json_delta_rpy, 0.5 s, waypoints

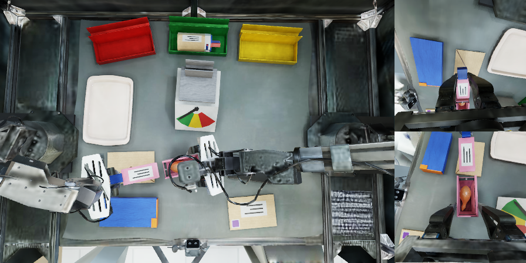R -63 5 67, -11 58 -81, 98 19 1, 53. L -104 221 76, 1 -1 -100, 98 20 1, 25. Camera -10 -1 705, 7 -2 -100, 0 -100 2

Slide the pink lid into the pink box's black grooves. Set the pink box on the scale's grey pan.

{"right": {"grip": 0.62}, "left": {"position": {"x": 0.6, "y": -16.2, "z": 1.7}, "rotation": {"roll": -0.5, "pitch": 0.0, "yaw": -0.5}, "grip": 0.00}}
